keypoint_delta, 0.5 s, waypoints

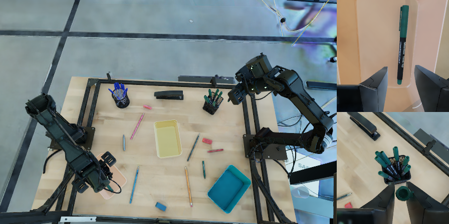R 307 754 466, -34 85 40, 76 0 65, 11. L -304 940 121, -4 99 -9, -68 -9 -73, 28. Camera 1039, 1 91 42, 100 -1 0

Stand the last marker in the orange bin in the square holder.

R500500500508500507492500493 L482500498485500512494500515
